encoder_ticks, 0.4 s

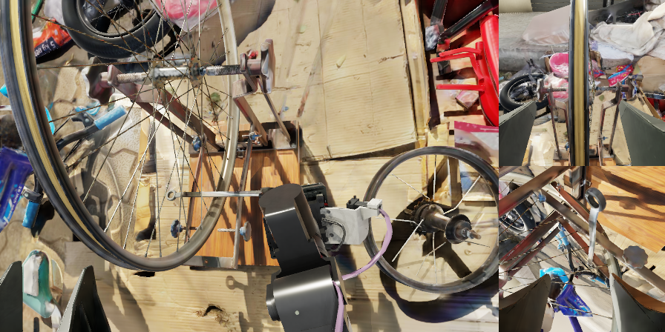R joints 19 98 118 -75 -5 101, 374 -52 300, 52 27 -81, -83 -7 -56, 60. L joints -55 86 141 -32 -52 20, 263 100 624, 97 -1 24, 0 -100 -3, 84. Camera 304 -209 958, 20 29 -94, 5 -96 -28
2259,3163,3393,1198,1989,3199,60,1426,3021,3648,1682,1455,2280,84

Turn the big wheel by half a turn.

2253,3153,3381,1202,1987,3194,60,1426,3022,3647,1681,1455,2279,85
